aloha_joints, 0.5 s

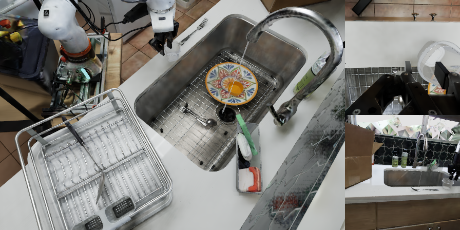R joints -3 -25 -17 -149 -4 127 29, 387 -128 323, 4 5 -100, 72 69 7, 40. Camera 367 -756 976, 3 46 -89, 100 -8 0
[-0.045, -0.430, -0.304, -2.598, -0.073, 2.223, 0.506, 0.45]

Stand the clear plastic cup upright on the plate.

[-0.044, -0.413, -0.317, -2.639, -0.061, 2.294, 0.489, 0.45]
